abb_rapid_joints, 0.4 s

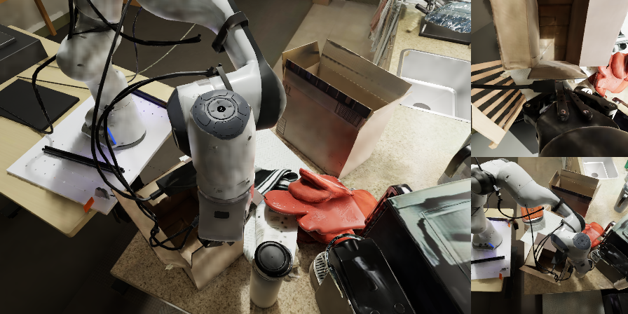R joints 18 25 -53 -109 25 123 -19, 535 -309 262, 0 0 -100, 44 90 0, 0. Camera 652 -551 845, -25 59 -77, 92 39 0
MoveAbsJ [17.5,24.9,-52.6,-108.7,24.7,123.3,-19.4], vmax, fine, tool0;
g_MoveTo 0.0;

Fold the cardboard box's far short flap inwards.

MoveAbsJ [24.4,14.6,-56.6,-122.2,17.2,130.4,-15.8], vmax, fine, tool0;
g_MoveTo 0.4;
